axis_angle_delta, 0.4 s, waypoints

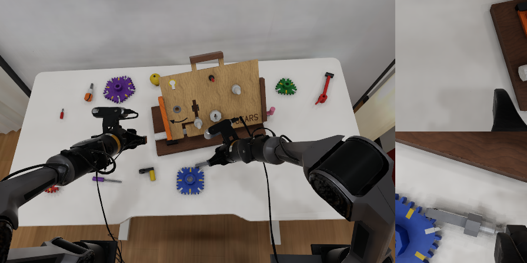R 301 -32 71, 26 32 -91, 50 -85 -16, 16. L 327 241 168, 57 -2 -82, -2 -100 1, 30. Camera 14 -10 873, 41 6 -91, 2 -100 -6

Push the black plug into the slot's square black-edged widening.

right position: 2.8 6.1 2.8; rotation: 0.39 -0.82 -0.42 27.8; gripper: 0.0
left rotation: -0.75 -0.45 0.49 0.1; gripper: 3.0
